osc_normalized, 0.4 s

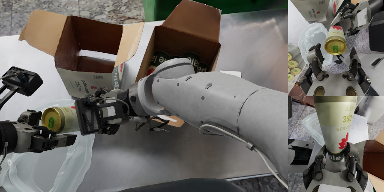R 384 121 266, 0 85 -52, 97 13 20, 58. L 341 172 332, 23 -49 -84, -48 -81 34, 87. Camera 180 7 912, 35 -4 -94, -12 -99 0

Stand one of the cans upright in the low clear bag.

[-0.039, 0.018, -0.024, 0.000, 0.000, 0.000, 0.48, 0.000, 0.000, 0.000, 0.000, 0.000, 0.000, -0.42]
